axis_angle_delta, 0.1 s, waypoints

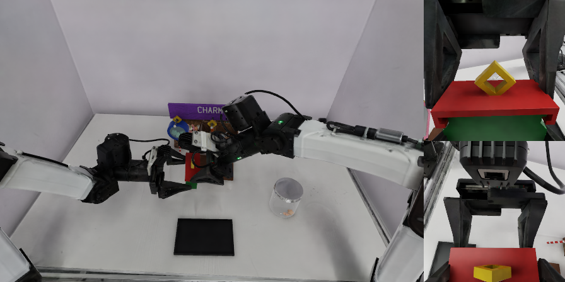R 244 28 242, 8 79 -61, 98 6 21, 76. L 252 51 205, 4 -100 -8, -98 -3 -21, 74. Camera -163 -11 691, 75 0 -67, 2 -100 2

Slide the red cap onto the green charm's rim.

right position: -0.4 0.4 -0.2; rotation: -0.24 -0.31 -0.92 0.5; gripper: 7.1
left position: -0.3 -0.3 0.0; rotation: -0.64 0.09 0.76 0.4; gripper: 6.8
